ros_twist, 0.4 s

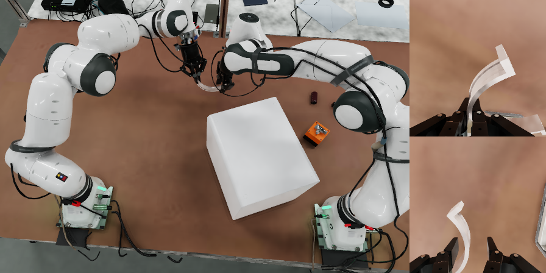R 486 -2 168, -9 18 -98, -92 -39 1, 45. L 522 106 155, -43 -26 -87, 52 -85 0, 9. Camera -229 21 1134, 43 3 -90, 8 -100 1

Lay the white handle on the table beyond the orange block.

right_twist: {linear: {x: -0.002, y: 0.004, z: -0.022}, angular: {x: 0.00, y: 0.00, z: 0.00}}
right_gripper: {position: 0.046}
left_twist: {linear: {x: 0.000, y: 0.000, z: 0.000}, angular: {x: 0.00, y: 0.00, z: 0.00}}
left_gripper: {position: 0.000}
